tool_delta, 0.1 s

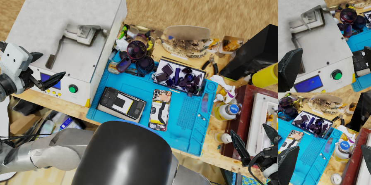R 281 458 -9, -16 56 81, 99 5 16, 82. L -243 458 167, 52 59 62, 77 -1 -64, 82. Camera 702, 0 98 19, 100 0 0

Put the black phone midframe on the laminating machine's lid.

R491462559530498491500 L502474488510503494500
